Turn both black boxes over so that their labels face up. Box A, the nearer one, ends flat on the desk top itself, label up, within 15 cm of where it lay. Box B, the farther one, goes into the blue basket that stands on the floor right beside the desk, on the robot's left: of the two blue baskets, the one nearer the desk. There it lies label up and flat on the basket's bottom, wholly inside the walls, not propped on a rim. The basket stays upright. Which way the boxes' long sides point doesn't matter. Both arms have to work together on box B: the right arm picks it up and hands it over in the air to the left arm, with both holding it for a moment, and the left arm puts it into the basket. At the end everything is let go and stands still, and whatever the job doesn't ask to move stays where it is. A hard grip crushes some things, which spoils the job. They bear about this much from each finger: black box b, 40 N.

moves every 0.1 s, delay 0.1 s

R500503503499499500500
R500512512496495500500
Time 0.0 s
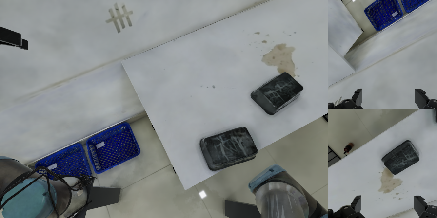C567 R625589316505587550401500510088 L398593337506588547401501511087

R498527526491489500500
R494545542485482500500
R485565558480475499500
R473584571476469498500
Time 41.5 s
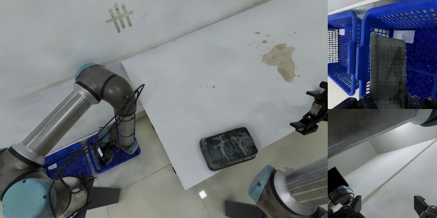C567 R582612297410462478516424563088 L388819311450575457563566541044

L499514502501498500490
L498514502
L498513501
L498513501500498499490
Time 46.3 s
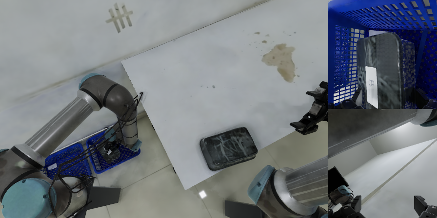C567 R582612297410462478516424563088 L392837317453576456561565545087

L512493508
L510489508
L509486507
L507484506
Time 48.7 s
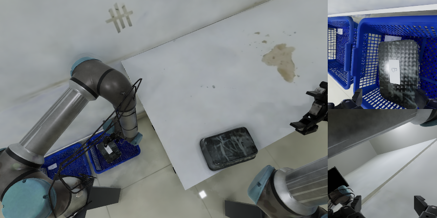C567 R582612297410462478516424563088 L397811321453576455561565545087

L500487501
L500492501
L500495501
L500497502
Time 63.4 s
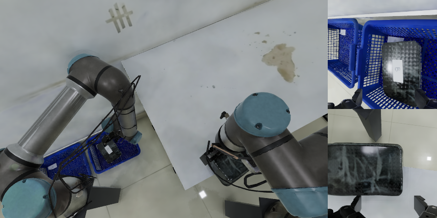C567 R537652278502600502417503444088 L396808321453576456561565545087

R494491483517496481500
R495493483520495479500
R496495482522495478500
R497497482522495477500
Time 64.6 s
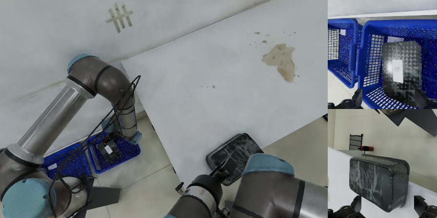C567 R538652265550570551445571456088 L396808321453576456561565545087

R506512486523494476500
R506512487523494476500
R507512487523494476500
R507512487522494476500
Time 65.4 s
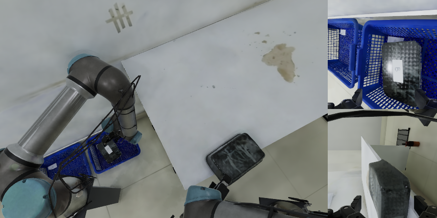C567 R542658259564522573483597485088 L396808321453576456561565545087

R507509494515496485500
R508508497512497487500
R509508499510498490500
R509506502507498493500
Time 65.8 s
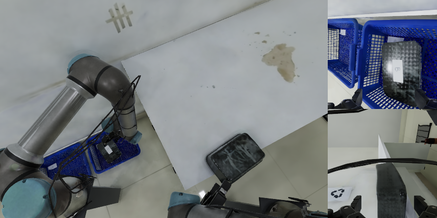C567 R543660258564505577496600497088 L396808321453576456561565545087

R509505504504499495500
R509504506502499497500
R509503507
R508502507
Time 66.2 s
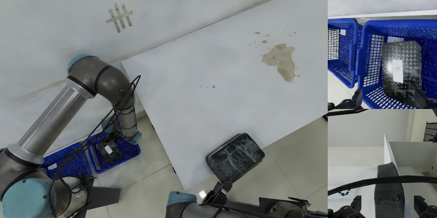C567 R545661259563500578500600500088 L396808321453576456561565545087

R508502507
R507501507
R506501506
R505500506
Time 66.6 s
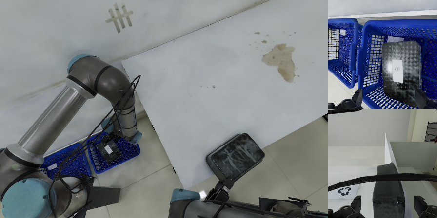C567 R547661260563500578500600500088 L396808321453576456561565545087

R505500505
R504500504
R504500504
R504501504
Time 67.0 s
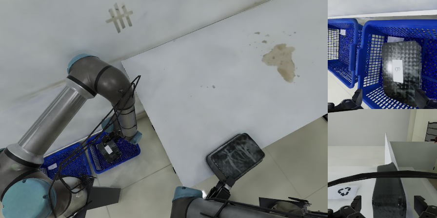C567 R548661261563499578501600500088 L396808321453576456561565545087

R504501504
R504501503
R503500503
R503500503
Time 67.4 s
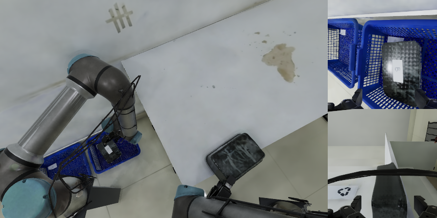C567 R549661262563499578501600500088 L396808321453576456561565545087

R503500503
R503500503
R503500503
R503500503
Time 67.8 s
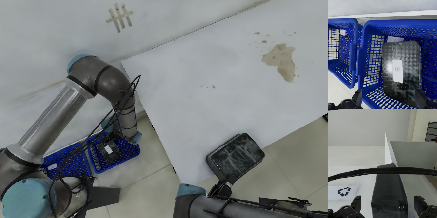C567 R549661263563499578501600500088 L396808321453576456561565545087

R503500503
R503501503
R503501502
R502501501
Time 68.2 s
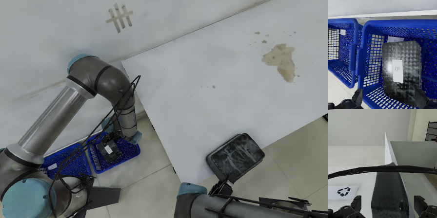C567 R550661264563499578501600500088 L396808321453576456561565545087

hold
hold
hold
R501500500500500500460
R500500500500500500460
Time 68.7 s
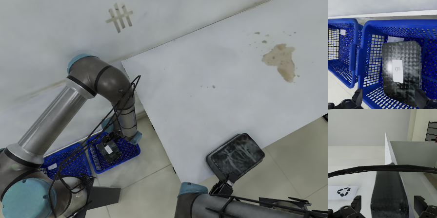C567 R550661264563499578501600500088 L396808321453576456561565545087

R500499500500500500460
hold
R500499500500500500460
R500499500500500500460
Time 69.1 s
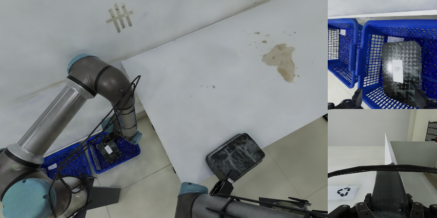C567 R550661264563500578500600500049 L396808321453576456561565545087

R500499500500500500460
R500499500500500500460
R500495500500500500460
R500491500500500500460
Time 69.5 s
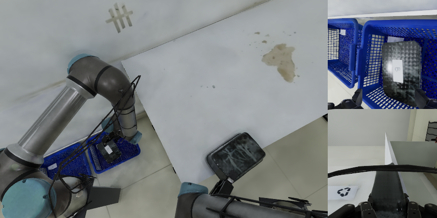C567 R550661264563500578500600500047 L396808321453576456561565545087

R500487500500500500460
R499484500
R499483500
R499482500
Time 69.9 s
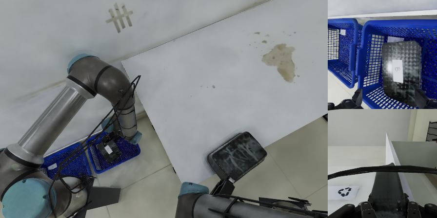C567 R550658264563499578501600500047 L396808321453576456561565545087

R499486500
R500491500
R500495500
R500498500
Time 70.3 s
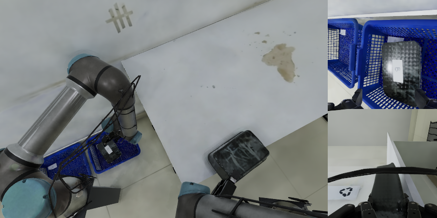C567 R550654264563499578501600500047 L396808321453576456561565545087

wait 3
R499494501
R499489502500500501490
R499486502504502508490
R499485503508503514490
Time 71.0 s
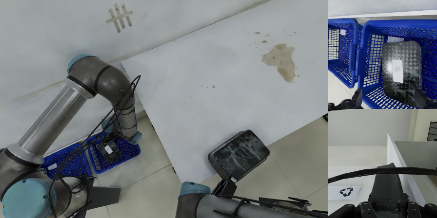C567 R550653264563500578500600500047 L396808321453576456561565545087

R498486504512505520490
R498487504514506524490
R498488505516507526490
R498489506517508527490
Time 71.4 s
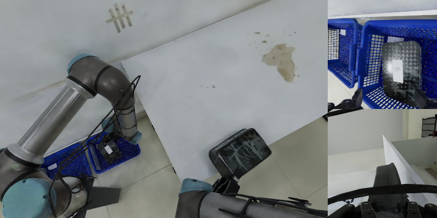C567 R550649265566503575483598511047 L396808321453576456561565545087

R497489507518509527490
R497490507518509527490
R496491508518509526490
R496492509519510526490
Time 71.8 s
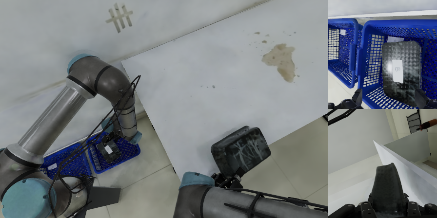C567 R549647267570508571463589527047 L396808321453576456561565545087

R496493509519510526490
R496493510519510526490
R496494510520511525490
R496494510520511525490
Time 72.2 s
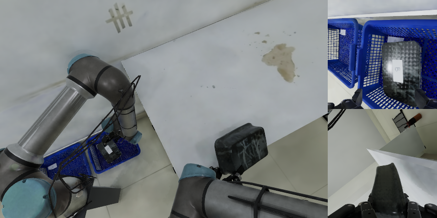C567 R548645269573512567448574543047 L396808321453576456561565545087

R495495510520512525490
R495495511520512524490
R495495511521512524490
R495496511521512523490
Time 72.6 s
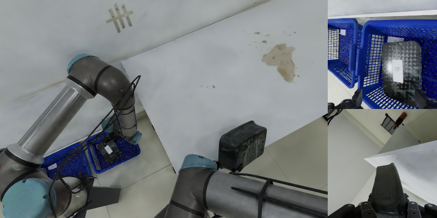C567 R547643272577517562440554560047 L396808321453576456561565545087

R495496511521513523490
R495497511521513523490
R495497511522514522490
R495498512522514522490
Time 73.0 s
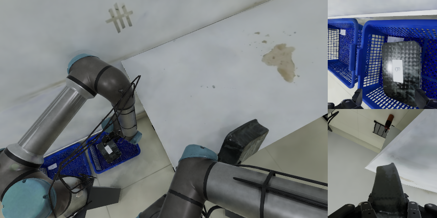C567 R546642274579521557439530573047 L396808321453576456561565545087

R495498512522514521490
R495498512522515521490
R494499512522515520490
R494499512522515520490
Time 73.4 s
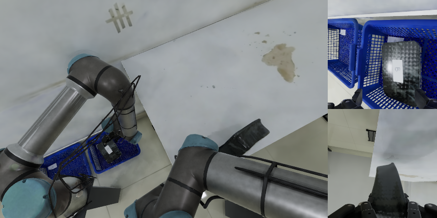C567 R544642277582526552446505584047 L396808321453576456561565545087

R494499512523516519490
R494500512523516519490
R494500512523516518490
R495500512523517518490
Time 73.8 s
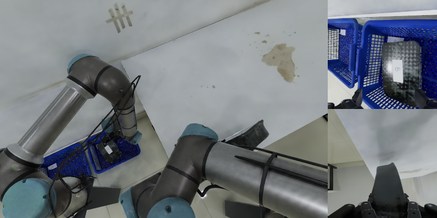C567 R543641280584530546458480589047 L396808321453576456561565545087

R495500512523517518490
R495501512523517517490
R494501512523518517490
R494501512523518516490
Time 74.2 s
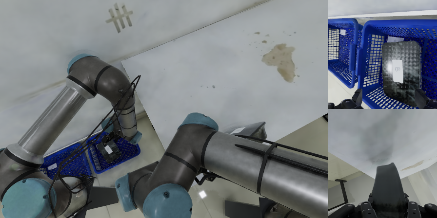C567 R542641283585534540475458587047 L396808321453576456561565545087

R494501512524518516490
R494502511524519515490
R494502511524519514490
R494502511524519514490
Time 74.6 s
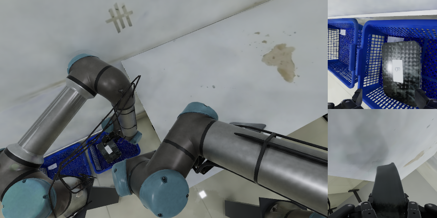C567 R541641285586538534495439579047 L396808321453576456561565545087

R494503512524520513490
R494503512524520513490
R494504512523520512490
R495505511523519512490
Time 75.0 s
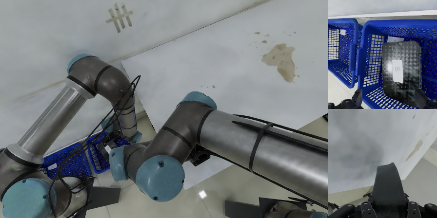C567 R539641288587541528515425565047 L396808321453576456561565545087

R496504509518515509490
R496505508517515508490
R496505507515514507490
R496505507515514507490
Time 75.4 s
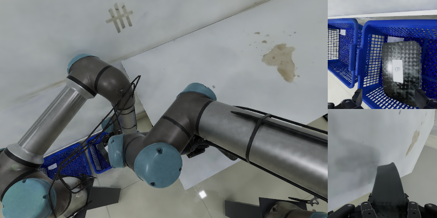C567 R538642290587544523529418549047 L396808321453576456561565545087

R497506506514513506490
R497506506513512506490
R498506505512511505490
R498506504511510504490
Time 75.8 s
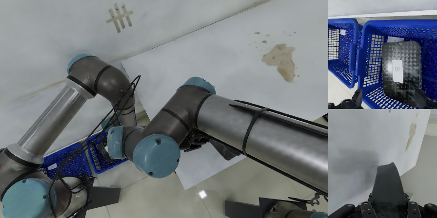C567 R537643292587546519538415536047 L397808321453576456561565545087

R498505504509508503490
R498505503506505502490
R499505502504503502490
R499506502
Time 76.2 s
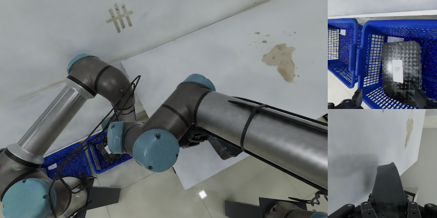C567 R537644293587547517542413527047 L397808321453576456561565545087

R499506501
R500506501
R500506501
R500506501
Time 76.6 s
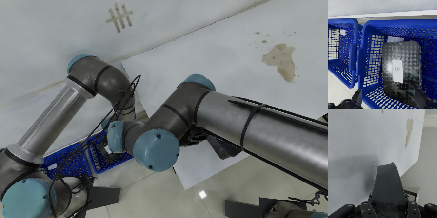C567 R537645293586548517543413526047 L397808321453576456561565545087

R500506501
R500506501
R500506501
R500506501
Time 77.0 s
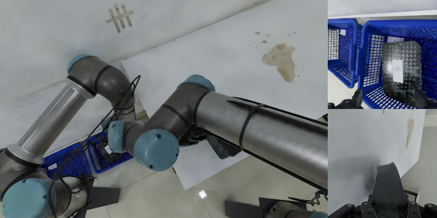C567 R537646293586548517543414526047 L397808321453576456561565545087

R500505500
R500504500
R500503500
R500503500
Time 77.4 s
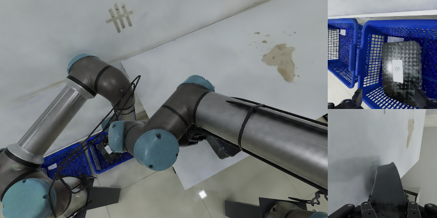C567 R537647294586548517543414526047 L397808321453576456561565545087

R500503500
R500502500
hold
hold
hold
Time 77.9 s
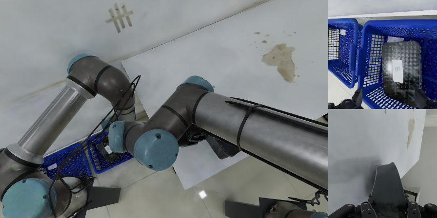C567 R537647294586548517543413526047 L397808321453576456561565545087

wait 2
R500500500500501500540
R500500500500501500540
R500500500500501500540
R500500500500501500540
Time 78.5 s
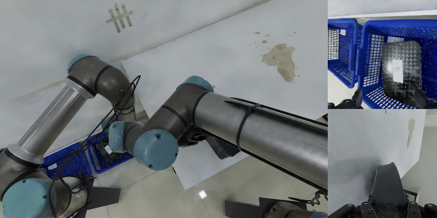C567 R537647293586548517543413526053 L396808321453576456561565545087

R497504499500500500534
R496508497500500500519
R494511496
R492513495
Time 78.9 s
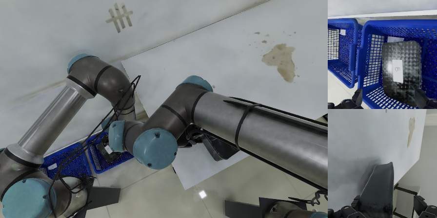C567 R536648293586548516543413526087 L397808321453576456561565545087

R492515495
R492515495
R491515495
R491515494
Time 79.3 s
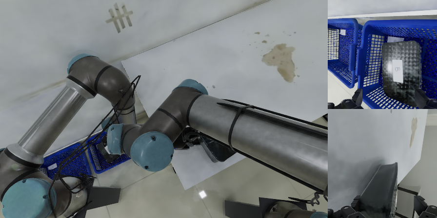C567 R534652292586548516543413526087 L397808321453576456561565545087

R490514493
R488512493
R487508492
R485505492
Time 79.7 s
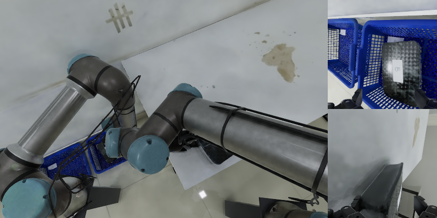C567 R532655291586548516543413526087 L397808321453576456561565545087

R486500491
R486496491
R487492492
R489489493
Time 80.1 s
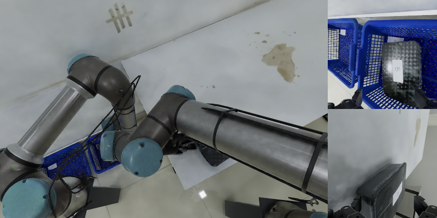C567 R529655289586548516543413526087 L397808321453576456561565545087

R490487494
R491486495
R492485495
R493484495
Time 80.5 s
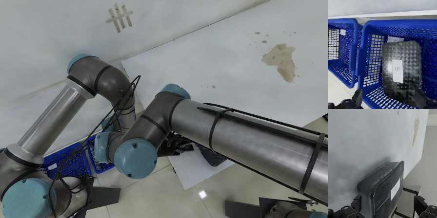C567 R526652287586548516543413526087 L397808321453576456561565545087

R493484495
R493483496
R493483496
R493483496
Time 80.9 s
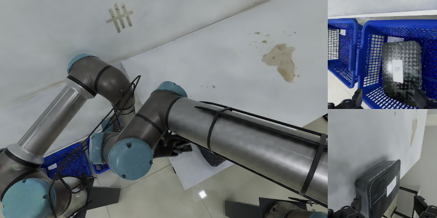C567 R525648286587547516543413526087 L397808321453576456561565545087

R493483495
R493482495
R493482495
R493482495
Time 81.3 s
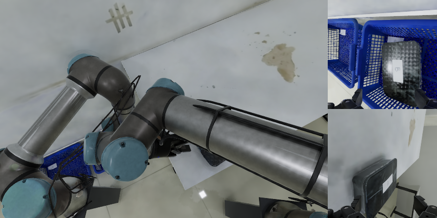C567 R523644285587547516543413526087 L397808321453576456561565545087

R494487497
R496491498
R497494499
R499497499
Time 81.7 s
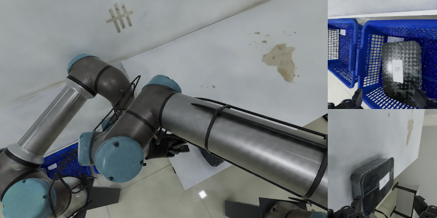C567 R522641285587547516543413526087 L397808321453576456561565545087

R499498499
hold
hold
hold
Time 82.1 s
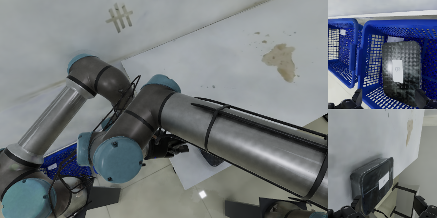C567 R521641284586548516543413526087 L397808321453576456561565545087

hold
hold
hold
hold
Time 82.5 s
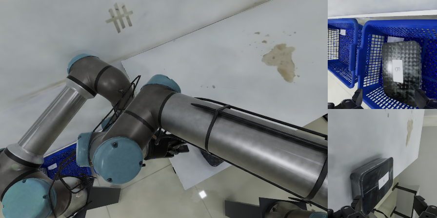C567 R521641284586548516543413526087 L397808321453576456561565545087

hold
hold
hold
hold
